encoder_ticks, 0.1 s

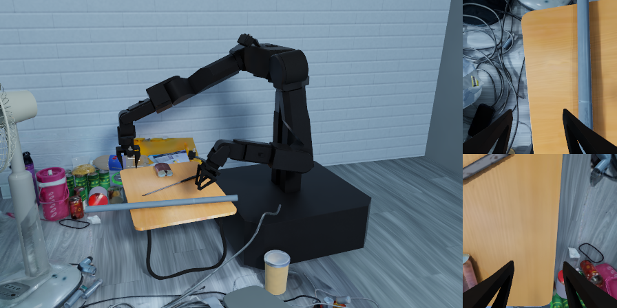R joints -66 3 57 -3 31 67 -2, 689 -205 91, 1 7 -100, 100 -2 1, 55. L joints -8 -3 -8 110 -3 2 -67, 466 172 127, 58 0 -82, -11 -99 -8, 55. Torso joints 256. Base. Camera 845 1596 790, -32 -88 -34, -94 34 0
1293,2081,2692,2010,2404,2816,2023,55,1955,2016,1956,3302,2009,2067,1289,55,256,0,0,2048

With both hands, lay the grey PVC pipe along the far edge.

1292,2076,2696,2020,2406,2806,2000,56,1955,2016,1952,3311,2009,2072,1276,55,260,0,0,2048
